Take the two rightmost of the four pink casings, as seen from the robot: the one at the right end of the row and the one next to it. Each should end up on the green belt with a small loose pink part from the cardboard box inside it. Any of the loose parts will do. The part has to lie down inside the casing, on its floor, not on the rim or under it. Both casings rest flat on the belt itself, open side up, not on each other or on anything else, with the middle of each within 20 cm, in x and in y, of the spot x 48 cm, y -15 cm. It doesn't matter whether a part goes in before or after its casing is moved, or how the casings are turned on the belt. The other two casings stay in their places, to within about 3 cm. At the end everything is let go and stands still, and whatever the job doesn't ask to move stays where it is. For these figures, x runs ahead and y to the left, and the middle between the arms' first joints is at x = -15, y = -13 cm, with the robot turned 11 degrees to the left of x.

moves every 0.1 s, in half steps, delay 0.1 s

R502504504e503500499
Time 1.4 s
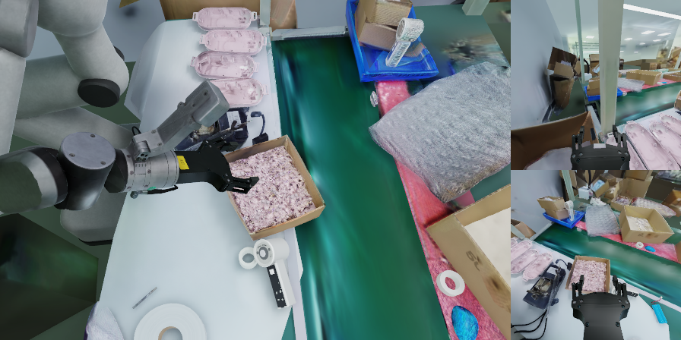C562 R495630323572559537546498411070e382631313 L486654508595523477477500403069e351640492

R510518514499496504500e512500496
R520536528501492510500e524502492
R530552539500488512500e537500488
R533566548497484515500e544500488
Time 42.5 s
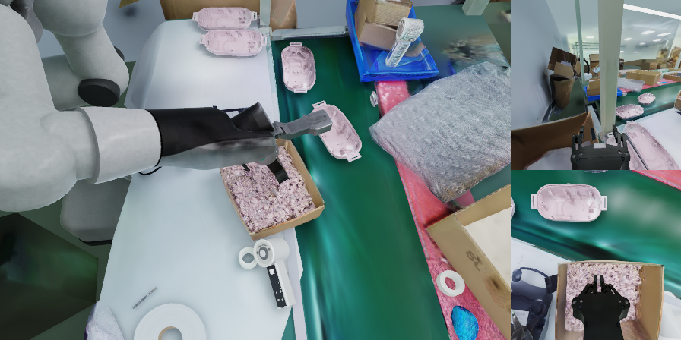C562 R517688347532594514539500408009e438583304 L486654508595523477477500403069e351640492

R498504499500500500492
R498492499500500500492
R497482501
R502474501
R506470502
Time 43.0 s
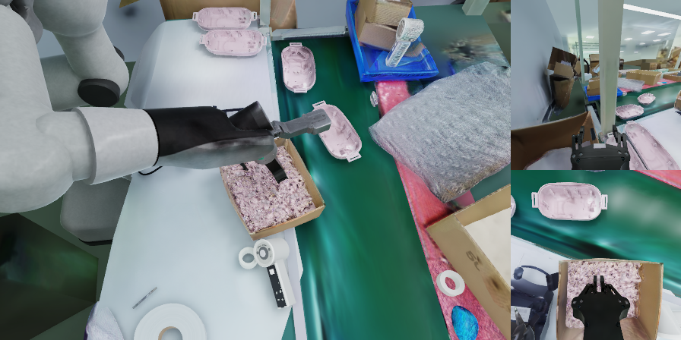C562 R516686347531594513539500408009e437583303 L486654508595523477477500403069e351640492

R504468501
R504468501
R503470502
R505470503
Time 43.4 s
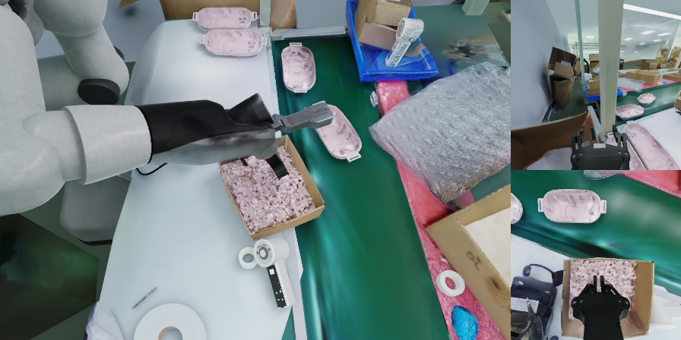C562 R516681347531594513539500408009e435582302 L486654508595523477477500403069e351640492

R504470501
R504468501
R504468501
R505468503
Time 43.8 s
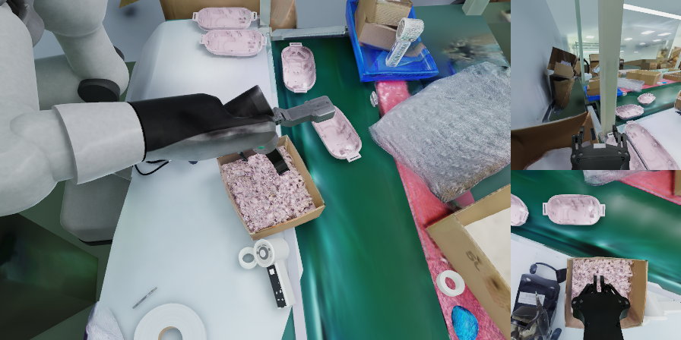C562 R516676347531594513539500408009e434581302 L486654508595523477477500403069e351640492

R503470502
R503470502
R504480501
R504490501
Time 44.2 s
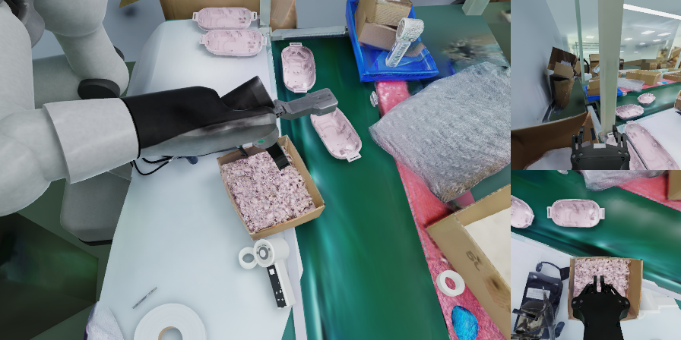C562 R516671347531594513539500408009e432580301 L486654508595523477477500403069e351640492

R502496501
R502496501
R502496501
hold
hold
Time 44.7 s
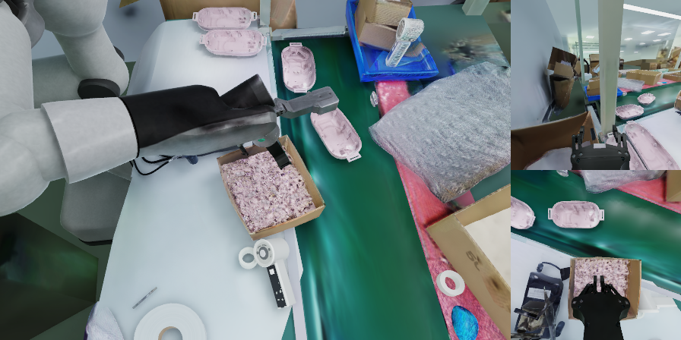C562 R517670347532594513539500408009e433580301 L486654508595523477477500403069e351640492

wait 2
R513498499498500499492e511500505
R546492499493502496492e532502516
R588488508488504490492e562508533
R619490530485506486492e585520553
R630498561490506486492e599536572
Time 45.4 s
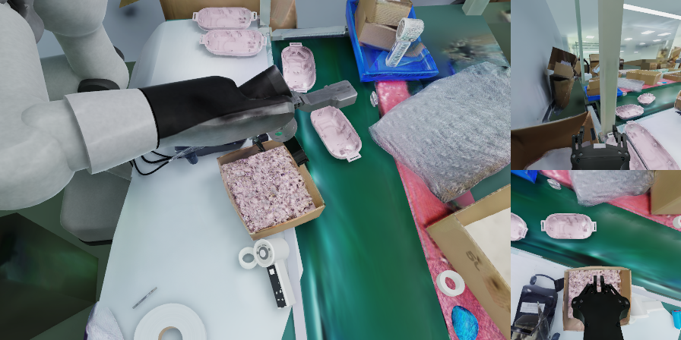C562 R530667347538592507535492407009e440581306 L486654508595523477477500403069e351640492

R625514594498508489492e600556589
R604536616504514493492e590574600
R569564629511518502492e574588606
R534584627515518510492e552594603
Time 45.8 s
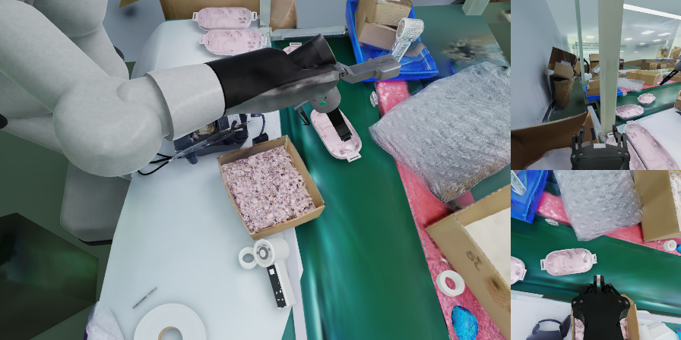C562 R554669364546589501525488404009e458592322 L486654508595523477477500403069e351640492

R503594612516518515492e532588593
R484588587513516516492e515570572
R481562555510510511492e505546547
R489530524506504506492e500520519
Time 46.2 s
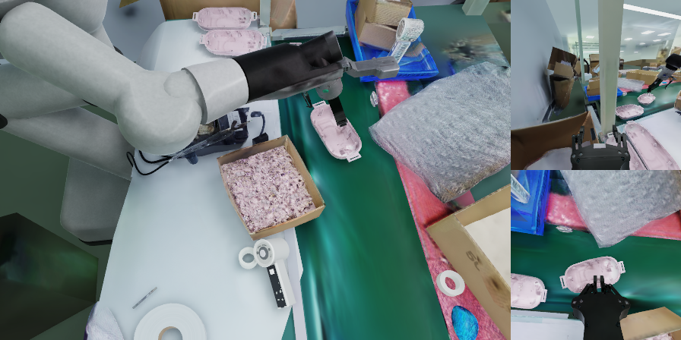C562 R556684383538592504514499401009e464606339 L486654508595523477477500403069e351640492

R497510505
R499504502
R499502504
R499502504
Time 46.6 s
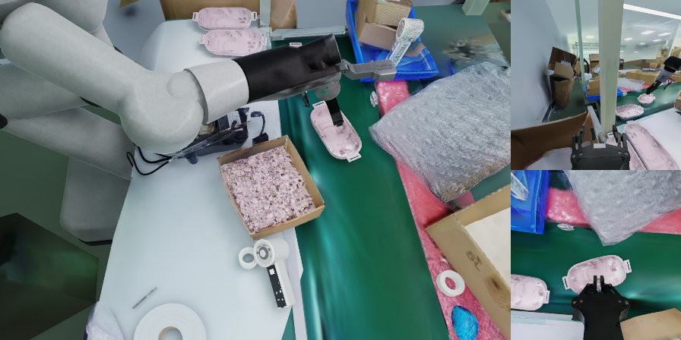C562 R555686384537593505513500401009e464608341 L486654508595523477477500403069e351640492

hold
hold
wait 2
R500512500
R500522500
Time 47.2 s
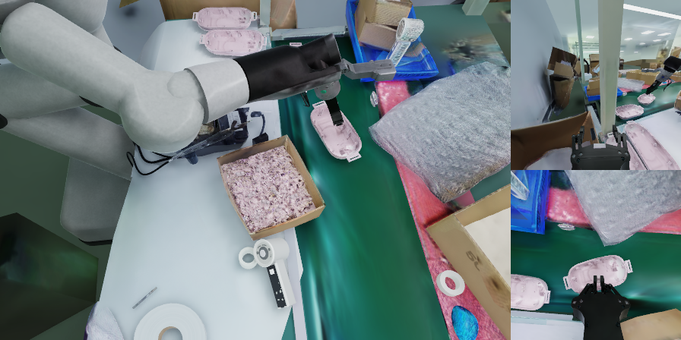C562 R555687385537593506513501401009e465609341 L486654508595523477477500403069e351640492

R498526499
R498526499
R499526497
R499528497
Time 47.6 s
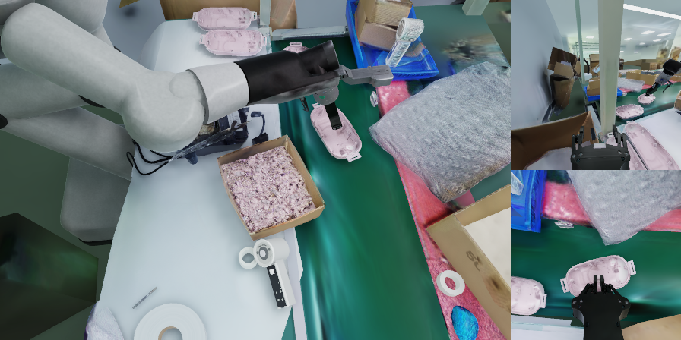C562 R555691385537593506513501401009e465610342 L486654508595523477477500403069e351640492

R500528500
R500528500
R500526500
R499524497
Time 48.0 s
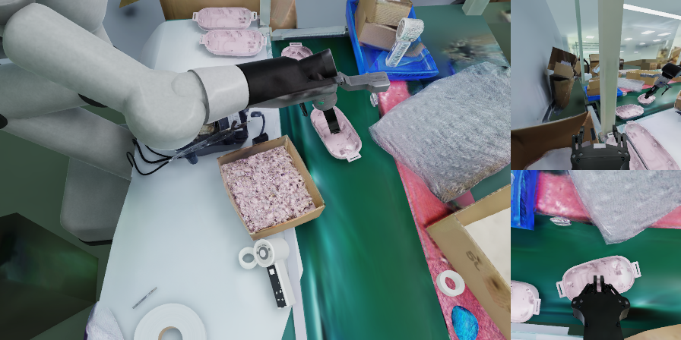C562 R555697384537593506513501401009e465612344 L486654508595523477477500403069e351640492

R498516499
R500512500
R500510500
R500506500498500499516
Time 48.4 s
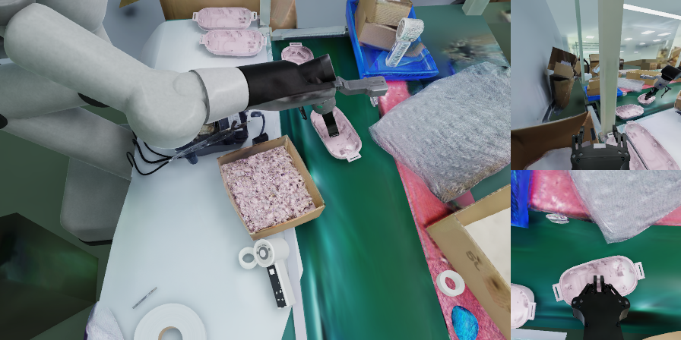C562 R555700384537593506513501401009e464613346 L486654508595523477477500403069e351640492

R501504498498500499516
R501500498500500500513
hold
hold
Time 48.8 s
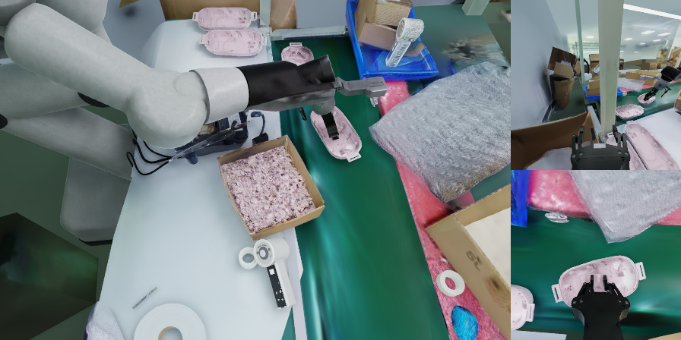C562 R555700385537593505513500401023e464613346 L486654508595523477477500403069e351640492

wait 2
R501492498
R501482498
R502476501
R502474501
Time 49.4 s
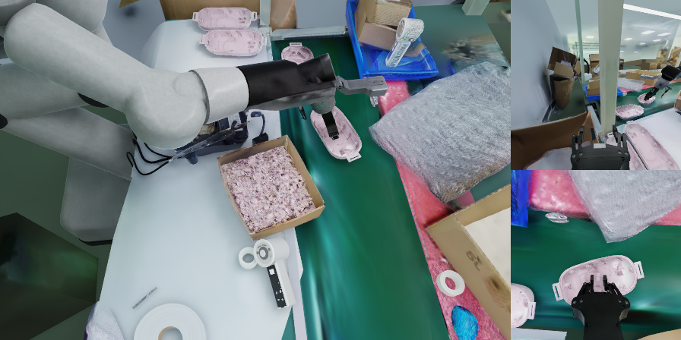C562 R555699384537593505513500401023e464612345 L486654508595523477477500403069e351640492

R502474501
R503474499
R502476501
R502476501
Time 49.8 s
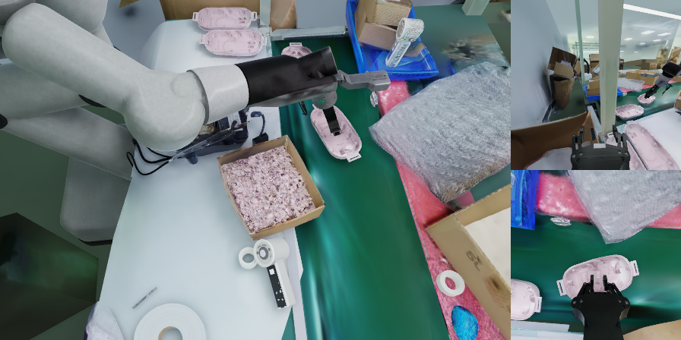C562 R555694384537593505513500401023e464611343 L486654508595523477477500403069e351640492

R502484501
R504492501
hold
hold
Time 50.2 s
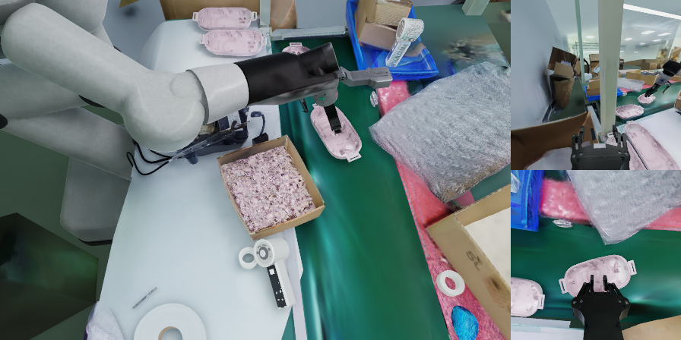C562 R555692384537593505513500401023e464610342 L486654508595523477477500403069e351640492

R501498503
R501498503
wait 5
R496476502e498494489
R488426504e495482468
R480384501e490470453
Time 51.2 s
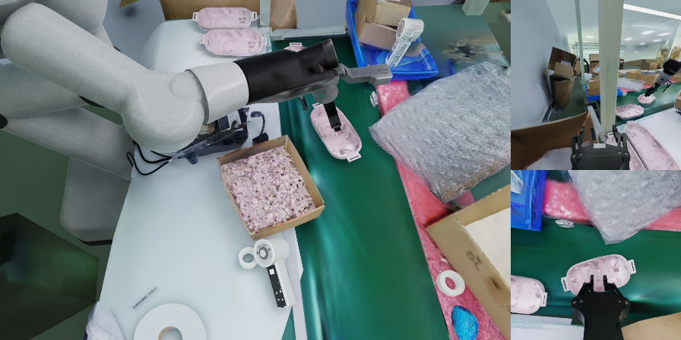C562 R554688385536593505513500401023e464609341 L486654508595523477477500403069e351640492

R485394497e491472458
R494448494e495486478
R499488494
R499502494
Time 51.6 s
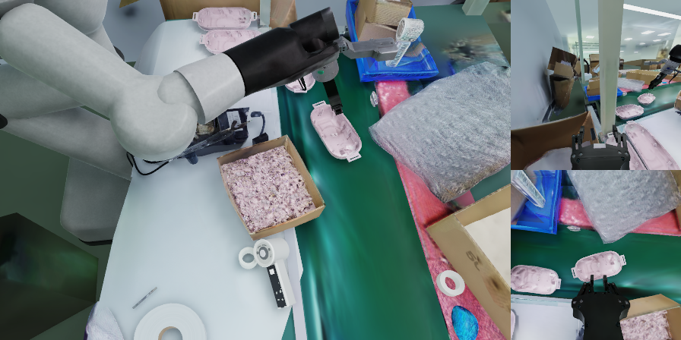C562 R551673385537593506514500401023e463605335 L486654508595523477477500403069e351640492

R499502497
R499502497
R499502497
hold
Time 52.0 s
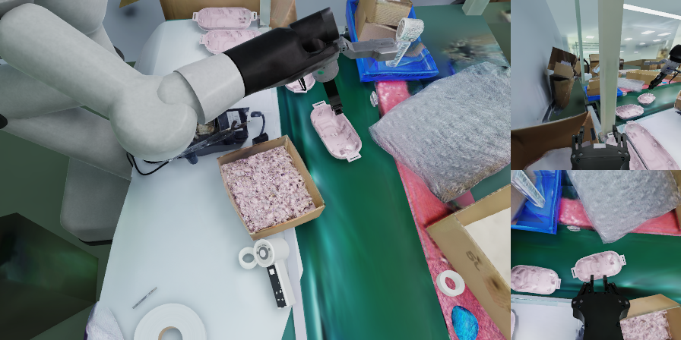C562 R551673385537593506513501401023e463605335 L486654508595523477477500403069e351640492

hold
hold
hold
hold
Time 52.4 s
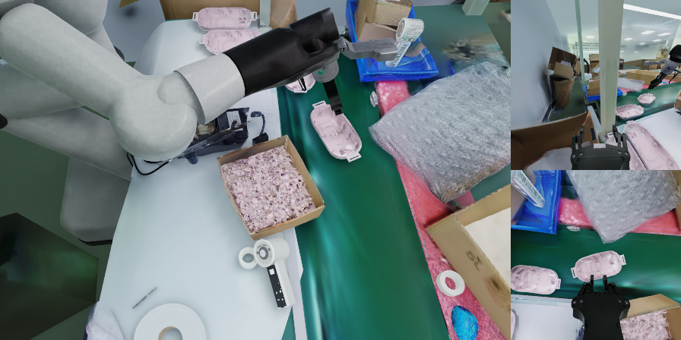C562 R551673385537593505513501401023e463605335 L486654508595523477477500403069e351640492

hold
hold
hold
hold
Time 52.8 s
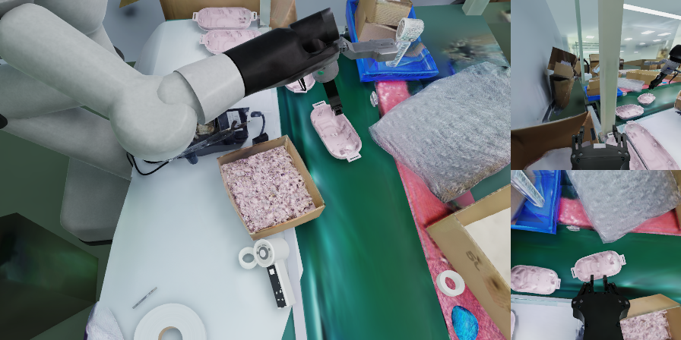C562 R551673385537593505513501401023e463605335 L486654508595523477477500403069e351640492

done
